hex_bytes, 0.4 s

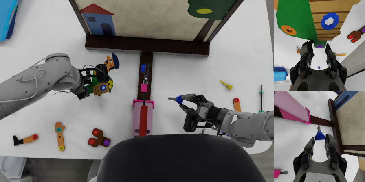R 177 953 123, -77 47 44, 16 -53 84, 34. L -205 983 172, 13 99 -5, 24 -8 -97, 38. Camera 1072, 0 99 17, 100 0 0

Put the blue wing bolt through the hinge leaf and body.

8EA9028196AF8635D7FFF9B76D373A786A688CEFFF
